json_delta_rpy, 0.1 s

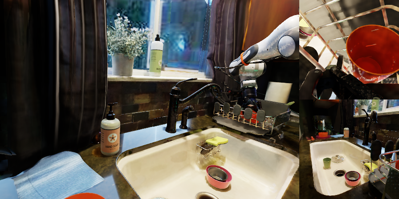R 483 -354 87, -37 32 -87, -42 -89 -15, 83. Camera 122 614 310, 82 -54 -20, -54 -84 7

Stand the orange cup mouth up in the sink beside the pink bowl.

{"arm": {"position": {"x": 0.5, "y": 0.0, "z": -0.2}}}
